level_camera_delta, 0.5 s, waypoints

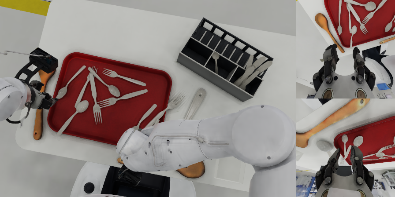R -10 939 15, 4 100 9, -86 -1 51, 33. L -300 802 142, 10 98 16, 86 -1 -51, 46. Camera 998, 0 99 17, 100 0 0

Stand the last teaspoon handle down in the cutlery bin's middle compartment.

R499542495507499495499 L500500500500500500499
